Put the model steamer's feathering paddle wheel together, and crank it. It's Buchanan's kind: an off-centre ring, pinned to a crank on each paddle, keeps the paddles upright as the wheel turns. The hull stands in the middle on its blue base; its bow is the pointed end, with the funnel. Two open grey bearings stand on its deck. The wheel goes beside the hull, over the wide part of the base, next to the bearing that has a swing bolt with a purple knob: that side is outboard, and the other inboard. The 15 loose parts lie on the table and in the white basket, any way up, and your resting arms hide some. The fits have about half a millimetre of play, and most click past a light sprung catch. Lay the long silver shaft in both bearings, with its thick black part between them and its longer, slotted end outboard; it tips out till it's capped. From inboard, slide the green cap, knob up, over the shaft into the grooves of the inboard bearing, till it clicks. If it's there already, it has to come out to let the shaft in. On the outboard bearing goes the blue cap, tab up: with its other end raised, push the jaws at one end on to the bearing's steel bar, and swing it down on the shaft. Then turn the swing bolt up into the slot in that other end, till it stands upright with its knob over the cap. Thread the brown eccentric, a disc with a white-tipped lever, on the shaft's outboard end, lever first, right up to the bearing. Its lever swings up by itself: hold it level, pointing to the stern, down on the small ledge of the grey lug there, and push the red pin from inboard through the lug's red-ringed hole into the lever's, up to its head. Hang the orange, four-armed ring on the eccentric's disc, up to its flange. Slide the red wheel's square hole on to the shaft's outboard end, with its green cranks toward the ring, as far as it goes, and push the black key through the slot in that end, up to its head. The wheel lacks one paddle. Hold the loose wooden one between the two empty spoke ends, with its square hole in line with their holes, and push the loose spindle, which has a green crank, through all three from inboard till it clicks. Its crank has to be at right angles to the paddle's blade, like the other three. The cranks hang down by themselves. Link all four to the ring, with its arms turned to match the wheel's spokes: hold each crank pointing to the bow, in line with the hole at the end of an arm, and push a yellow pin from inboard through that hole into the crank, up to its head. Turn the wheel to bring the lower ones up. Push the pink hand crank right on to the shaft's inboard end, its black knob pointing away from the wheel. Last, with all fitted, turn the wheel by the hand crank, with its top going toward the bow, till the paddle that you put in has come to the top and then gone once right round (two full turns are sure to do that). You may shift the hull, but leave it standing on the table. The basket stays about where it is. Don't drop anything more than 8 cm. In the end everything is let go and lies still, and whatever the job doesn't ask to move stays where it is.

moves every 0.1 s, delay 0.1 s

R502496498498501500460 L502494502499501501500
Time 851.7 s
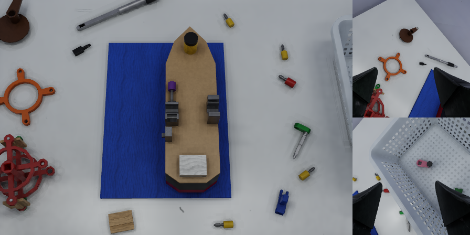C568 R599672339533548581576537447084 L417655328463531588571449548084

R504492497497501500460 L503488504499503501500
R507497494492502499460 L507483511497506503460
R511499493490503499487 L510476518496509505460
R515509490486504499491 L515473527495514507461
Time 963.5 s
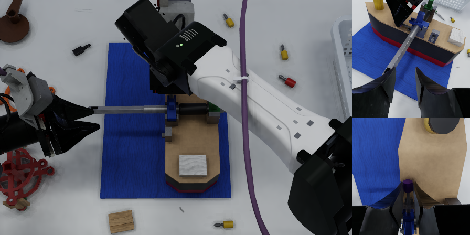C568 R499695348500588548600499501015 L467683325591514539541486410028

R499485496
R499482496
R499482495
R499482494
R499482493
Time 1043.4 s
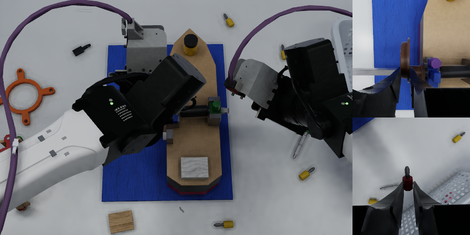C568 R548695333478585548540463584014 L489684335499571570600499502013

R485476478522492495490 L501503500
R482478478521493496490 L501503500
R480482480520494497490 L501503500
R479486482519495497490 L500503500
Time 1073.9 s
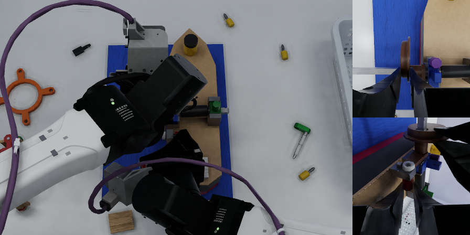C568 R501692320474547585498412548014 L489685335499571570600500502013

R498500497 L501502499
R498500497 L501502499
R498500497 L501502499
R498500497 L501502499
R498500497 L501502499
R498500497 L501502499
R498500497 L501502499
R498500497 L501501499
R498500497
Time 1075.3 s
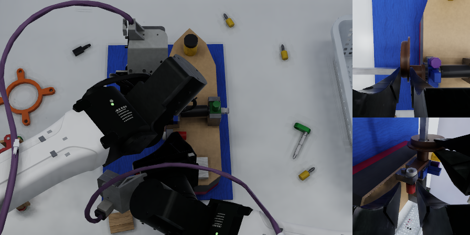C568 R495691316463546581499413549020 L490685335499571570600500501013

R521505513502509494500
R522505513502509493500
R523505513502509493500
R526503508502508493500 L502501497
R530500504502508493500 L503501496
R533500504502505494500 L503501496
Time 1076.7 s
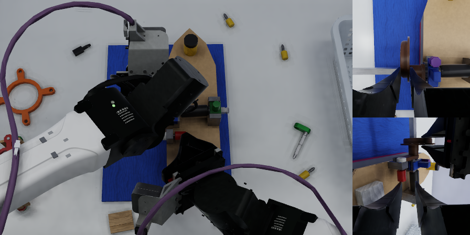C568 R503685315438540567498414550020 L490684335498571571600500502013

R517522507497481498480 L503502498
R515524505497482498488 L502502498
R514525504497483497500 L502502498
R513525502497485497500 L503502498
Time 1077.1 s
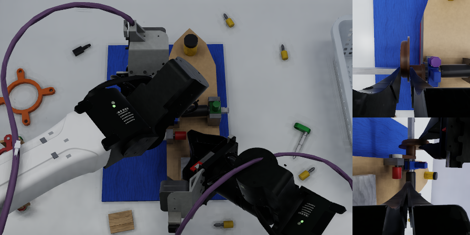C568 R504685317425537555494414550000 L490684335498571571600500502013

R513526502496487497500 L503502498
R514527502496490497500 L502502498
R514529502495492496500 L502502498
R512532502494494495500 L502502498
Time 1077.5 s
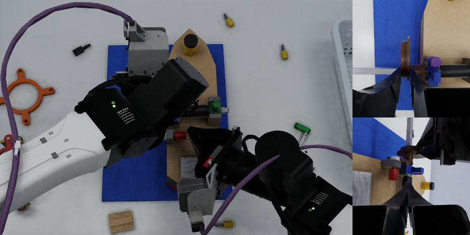C568 R504683318415532543491413548000 L490684335498571571600500502013

R511535502494497493500 L502502498
R510537503493500492500 L502502498
R509535503494503492500 L502502498
R511533505494505492500 L502502498
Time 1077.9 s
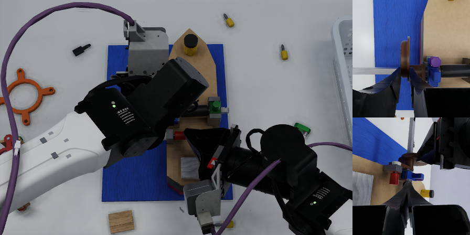C568 R503683316411530535489412547000 L490684335498571571600500502013

R513532507494506491500 L502502498
R514533507494506491500 L502501498
R515533507494506491500 L502502498
R515533507494506491500 L502502498
R515533507494507491500 L502501498
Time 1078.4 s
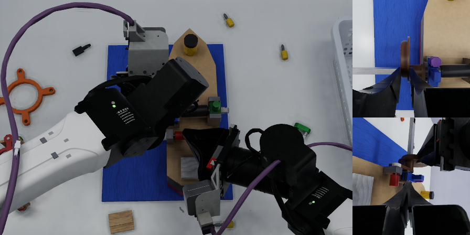C568 R502683316411529534489412547000 L490684335498571571600500502013

R515533508494507491500 L502501498
R515533508494507491500 L502502498
R515533508494507491500 L502501498
R515533508494507491500 L502501498
R515533508494507491500 L502501498
R514531507495506491500 L502502498
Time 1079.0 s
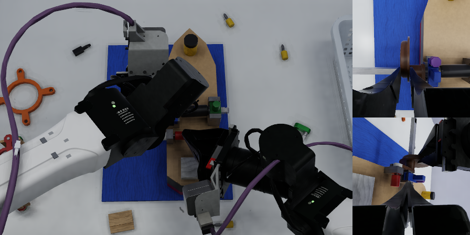C568 R502684316411531534488413548000 L490684335498571571600500502013

R513524505496506493500 L502502498
R512517503497504495500 L502501498
R509512502498503496500 L502501499
R508511501498503496500 L502501499
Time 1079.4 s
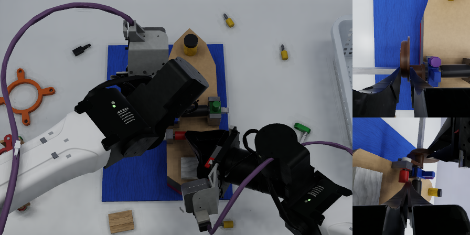C568 R504688318413535536486414550000 L490684335498571571600500502013

R508511501497503496500 L502501498
R508511500497502497500 L502502498
R507510500497502497500 L502501498
R507510500498502497500 L502501498
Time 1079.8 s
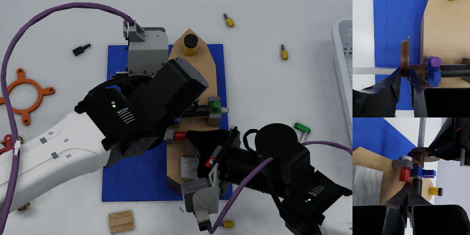C568 R504689318414535536486415550000 L490684335498571571600500502013

R507510500498502497500 L502501498
R507510500498502497500 L502501498
R507509500498502497500 L502501499
R507510500498502497500 L502501499
R506509500498502497500 L502501499
R505507501498502498500 L502501499
R505507501498502498500 L502501499
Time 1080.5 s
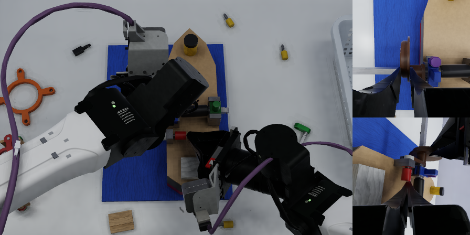C568 R505690318414536536486415551000 L490684335498571571600500502013

R505507501498501498500 L502501499
R505506501 L502501499
R505506501 L502501499
R504506500 L501501499
R504506499 L501501499
R504506499 L501501499
R503506499 L501501499
R503506499 L501501499
R504506499 L501501499
R504506499 L501501499
R504506499 L501501499
R503506499 L501501499
R503506499 L501501499
R503505499 L501501499
R503505499 L501501499
R503505500
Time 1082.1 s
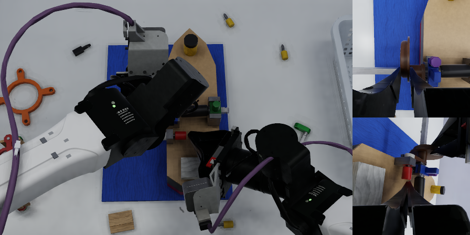C568 R505690318415537537486415551000 L490684335498571571600500502013

R503504500
R503504500
R503504499
R502504499
R502504499
R502504499
R502504499
R501505500
R499505501500501499500
R496504501
R494503501
R492500501
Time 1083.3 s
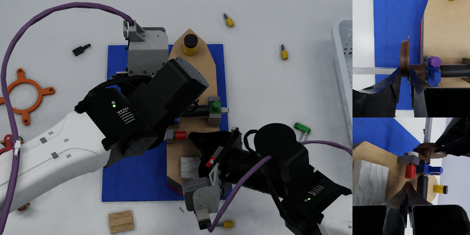C568 R506692318415539537485416552000 L490684335498571571600500502013

R489496500
R488494501
R489491502502501502500
R490489504502501503500
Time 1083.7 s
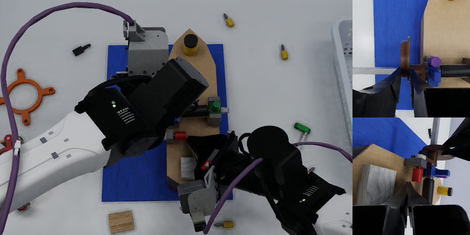C568 R504695317417541536482417553000 L490684335498571571600500502013

R491487504502501504500
R492487505502501504500
R492486505502501504500
R492486505502501504500
R492486504502501504500
R492486504502501504500
R492486504502501504500
R492487504502500504500
R492486504502500504500
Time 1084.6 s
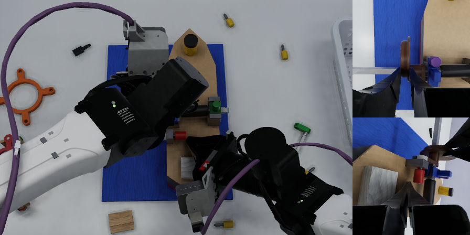C568 R504695317417542537482417553000 L490684335498571571600500502013

R492487504502500504500
R492487504502500504500
R492487504502500504500
R493488504501500504500
R493488504501500503500
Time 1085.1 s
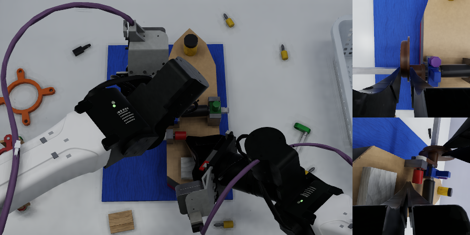C568 R504695317417541537482417553000 L490684335498571571600500502013

R493488504501500503500
R493488504501500503500
R493488504501500503500
R493489503501500503500
R494490503501500503500
R495491502501500503500
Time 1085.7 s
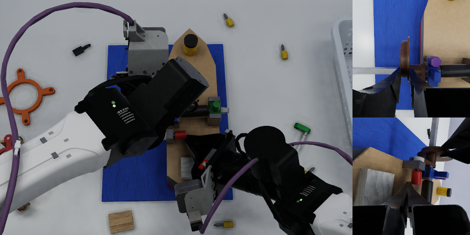C568 R503694318417541537483417553000 L490684335498571571600500502013

R495491503502500503500
R495491503502500503500
R495490503502500503500
R496490503502500503500
R496490503502500503500
R496490503502500502500
R496490503502500502500
R496490503502500503500
R505494500501500501500
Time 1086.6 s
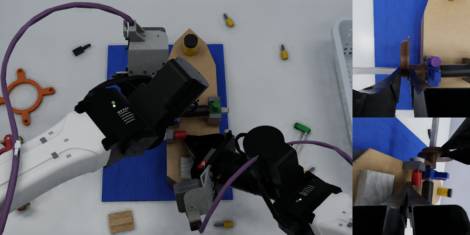C568 R503694318417541537483417554000 L490684335498571571600500502013

R514498497500499500500 L500500500500500501500
R521495497 L500500500500500501514
R526493495 L500500500500500500511
R532489495 L500494497501499500508
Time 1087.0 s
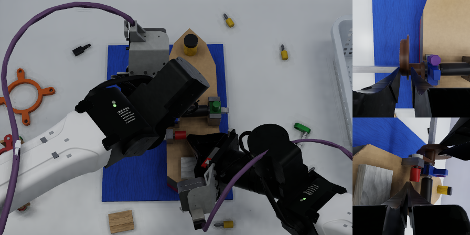C568 R506692318416540537485417554000 L490685334499572569600500501020

R535491491500497498500 L496486498503497501500
R537494489498496497500 L497483495504497502500
R537496488497496497500 L490481498505494503500
R532500487496495496500 L489486497505493504540
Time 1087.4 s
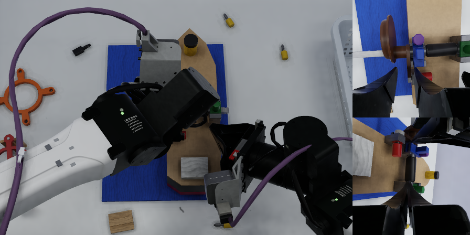C568 R516685320417537541488415551000 L496685327507577564600496495024

R527500487496494497500 L489492495504492505540
R519499487497494497500 L490496496504491505532
R514496489498494498500 L491498498504491505500
R508494490499494499500 L488498506505491506500
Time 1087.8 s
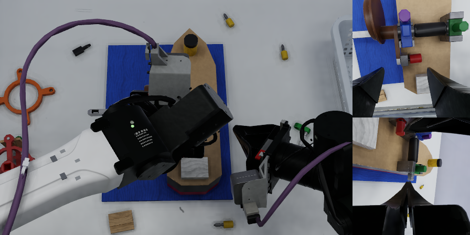C568 R524684319418540540486417554000 L500684319509580560600493494064

R505495491500495500500 L488501511507491507500
R503497492500496500500 L486502515508491507500
R502497493500496500500 L488502516509492507500
R502497494500497500500 L486500518510492507500
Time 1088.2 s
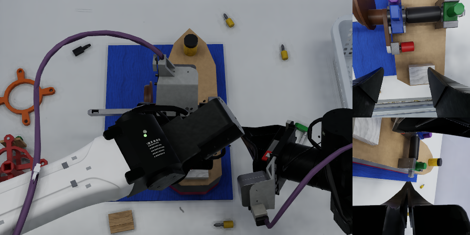C568 R526683318417541538484418554000 L503686314509582557600493496065

R502496495 L486499520510493507500
R501496496 L486498521511492507500
R501495496502497501500 L486498522511492508500
R501494497502497501500 L486497522511493508500
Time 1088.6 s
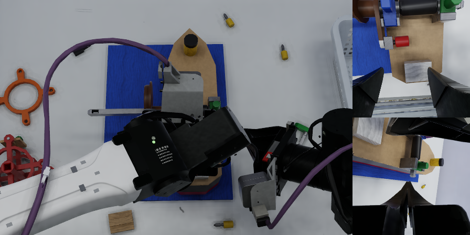C568 R526684317417542537483418555000 L505687312509582556600492496065

R501495497502497501500 L485497523511493508500
R501495497 L483496524512493508500
R500495496 L482495525512493507500
R500495496 L481495526512493508500
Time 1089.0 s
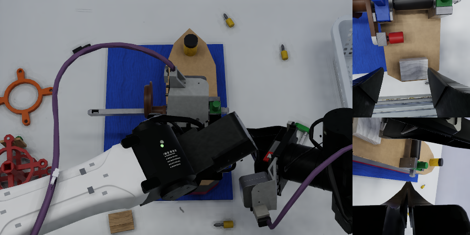C568 R527684317417542537483418555000 L507688311509583555600492496065

R500495496 L480494527512493508500
R500495496 L480494527512493508500
R500495496 L480494527512493508500
R500496497 L480494527512493508500
R501498498 L480494527512493508500
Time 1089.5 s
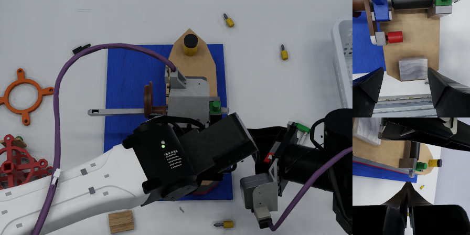C568 R526683317416541536483417554000 L507688311509583555600492496065

L480494527512493508500
L480494527512493508500
L480494526512493507500
L481493524512493507500
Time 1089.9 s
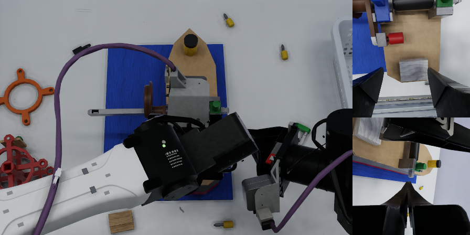C568 R527683316416540536483417553000 L506688312507583556600493497065

L484493520511495506500
L487494516510496505500
L488494515509496505500
L489495515509496505500
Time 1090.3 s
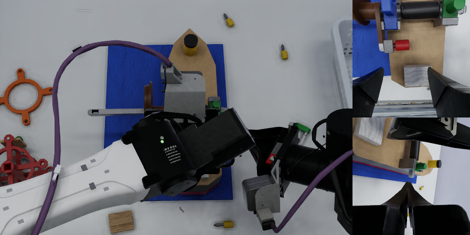C568 R527683316416541536483417553000 L505688314505581558600495499065

L489495515509497505500
L489495514509497505500
L489495514508497505500
L489495514508497505500
L489495514508497505500
L489495514508497505500
L489495514508497505500
L489495513508497505500
L491496512507497504500
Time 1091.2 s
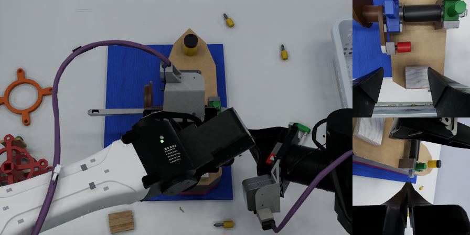C568 R527683316416541536483417553000 L504688315503580560600496500065

L493497508505498503500
L495498506504499502500
L496498505504499502500
L496498505504499502500
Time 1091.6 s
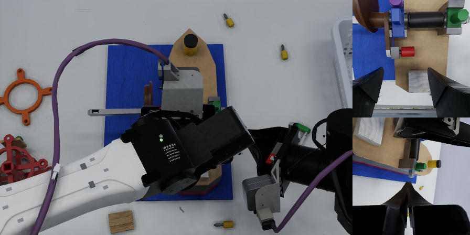C568 R527683316416541536483417553000 L503687316502579562600497501065

L496498505503499502500
L497498504503499501500
L497499504503499501500
L497499504503499501500
L497499504503499501500
L497499504503499501500
L497499504503499502500
L497499503503499501500
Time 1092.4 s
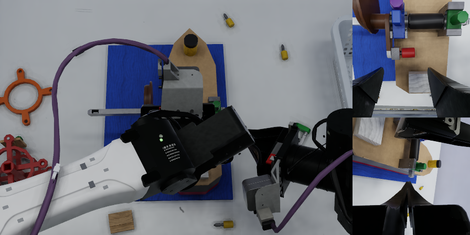C568 R527683316416541536483417553000 L503687317501578563600498501065

L497500502
L497500501
L497500501
L497501500
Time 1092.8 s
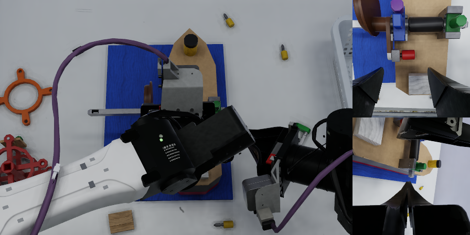C568 R527683316416541536483417553000 L503687317501577564600498501065

L497501500
L495505504500500502495
L493508508500500502495
L493509508500500502494
L494512507500500502495
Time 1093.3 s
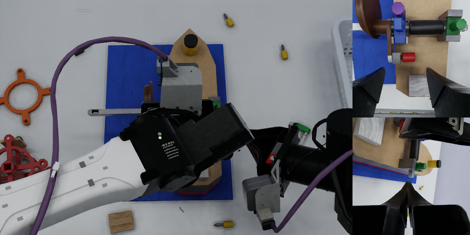C568 R527683316416541536483417553000 L502687319501577564600497502061

L496514504
L498515503
L498514502
L497514502
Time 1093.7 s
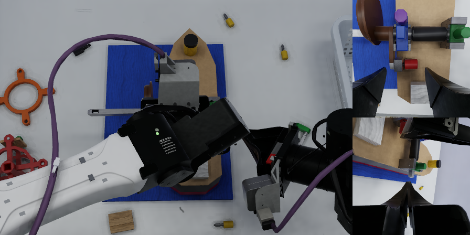C568 R527683316416541536483417553000 L502688321500576565600497502057

L497514502
L497513502
L497513502
L498512501
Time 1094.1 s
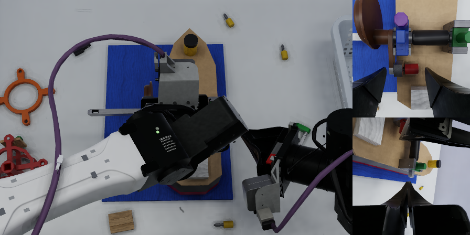C568 R527683316416541536483417553000 L502690322500576565600498502057

L497511499
L497510498
L497509497
L497509497
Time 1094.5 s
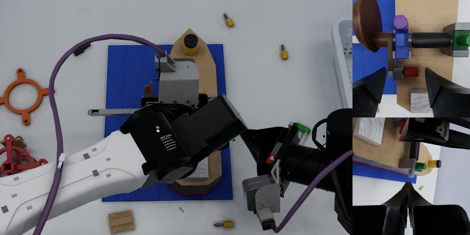C568 R527683316416540536483417553000 L502691323500576565600498502057

L497508497
L497509497
L497508497
L497508497
L497508497
L497509497
L497509497
L498508497
L498506497
L499506497
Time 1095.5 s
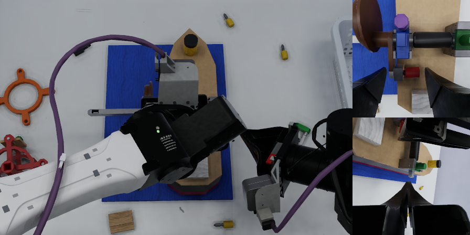C568 R527683316416540536483417553000 L501692323500576565600498502057

L499506497
L499506497
L499506497
L499506497
L499505497
L499504498
L500501499
L501500499
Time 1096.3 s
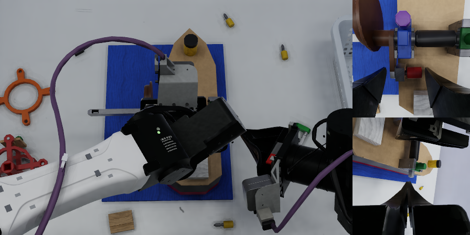C568 R527683316416540536483417553000 L501693323499576565600500502057

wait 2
L501500499499500499495
L501500499499500499495
L501500499499500499490
L501500499499500500490
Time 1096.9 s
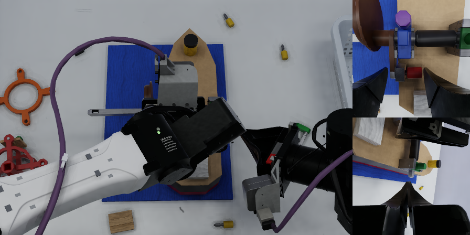C568 R527683316416540536483417553000 L501693323499576565600500502052

L501500499499500500490
L501500499499500500490
L501499499499500500490
L501499499500500499490
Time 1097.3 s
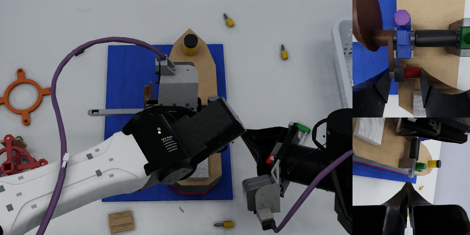C568 R527683316416540536483417553000 L501693323499577564600499502039

L500499499500500500490
L500499499500500500495
L500499499500500500495
L500499499499500500495
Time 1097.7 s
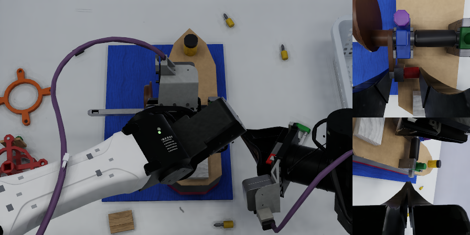C568 R527683316416540536483417553000 L501693323499577564600499502038

L500499499499500500505
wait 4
L500499499500500500514
L500499499500500500514
L500499499500500500512
